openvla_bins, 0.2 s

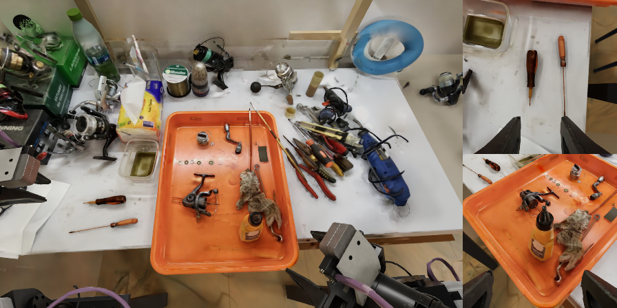R 116 156 358, -64 -19 74, 65 -66 38, 65. L -347 65 423, 47 36 81, 14 87 -47, 29. Camera 567, 3 -47 -88

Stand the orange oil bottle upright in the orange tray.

128 128 127 128 128 129 187 128 128 128 128 128 128 85
